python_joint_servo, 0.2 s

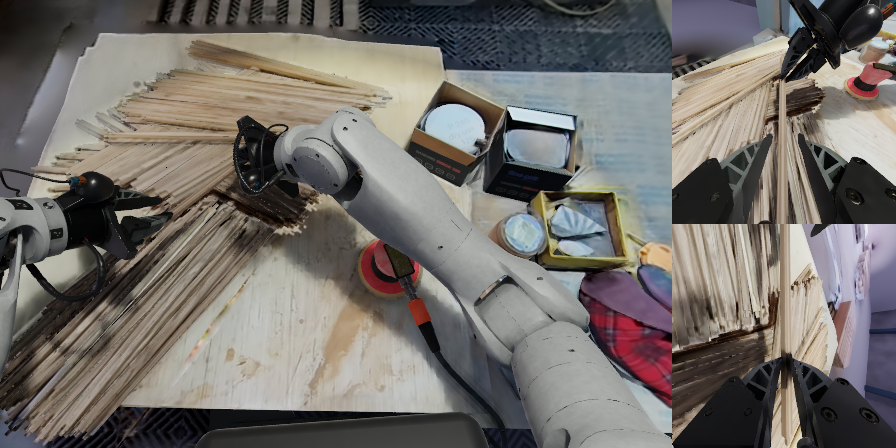R joints -49 -78 40 -82 -42 -2 57, 507 143 126, 36 64 -68, 55 45 71, 13. L joints 97 -44 -104 -109 -5 42 -68, 416 258 159, 45 -54 -71, -77 -64 0, 37. Camera 102 -2 789, 39 -2 -92, -6 -100 0
right.servo_j([-0.851, -1.366, 0.698, -1.436, -0.731, -0.042, 0.989])
right.gripper.move(0.013)
left.servo_j([1.689, -0.775, -1.818, -1.901, -0.089, 0.736, -1.193])
left.gripper.move(0.037)

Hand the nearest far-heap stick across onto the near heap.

right.gripper.move(0.000)
left.servo_j([1.700, -0.803, -1.798, -1.859, -0.079, 0.679, -1.171])
left.gripper.move(0.032)
